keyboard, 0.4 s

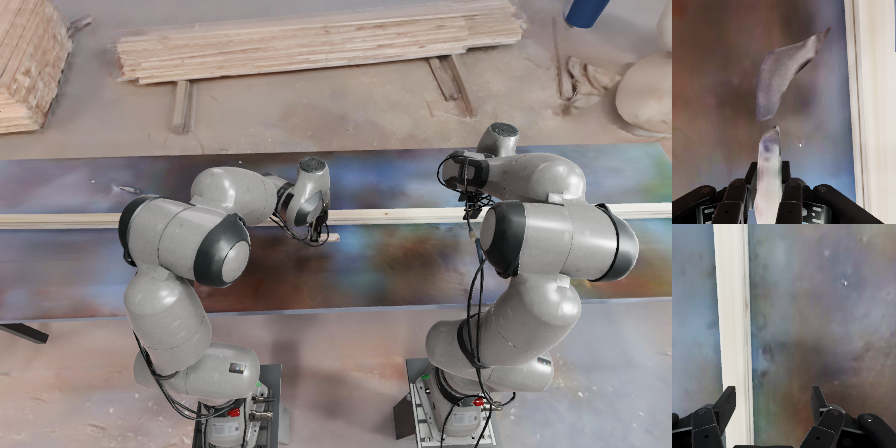R 416 1012 696, 0 100 0, 2 0 -100, 70. L -63 1072 628, -1 100 -2, 9 2 100, 24. Camera 1178, 0 85 53, 100 0 0

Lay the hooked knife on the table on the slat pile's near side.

L> d31 f1 s34 e1 x24
